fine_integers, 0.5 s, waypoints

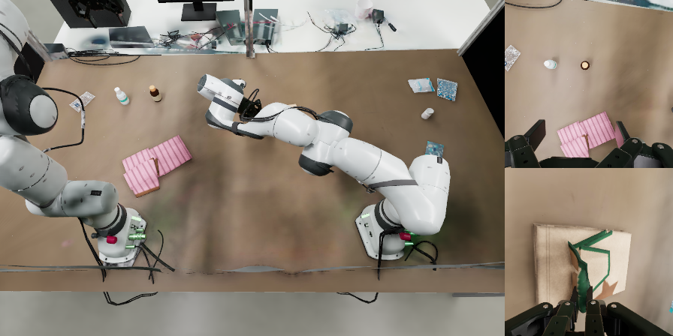R 487 -50 86, 12 -64 -76, 20 -73 65, 12. L 574 470 500, 6 -3 -100, 11 -99 4, 88. Camera -267 -25 1099, 43 1 -90, -1 -100 -2
48693,-4987,8641,24140,3025,505,1174,57427,47036,50030,31002,1791,954,8820

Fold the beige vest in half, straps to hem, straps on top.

49209,-3230,7332,24582,2900,977,41,57425,47031,50033,31001,1791,954,8820
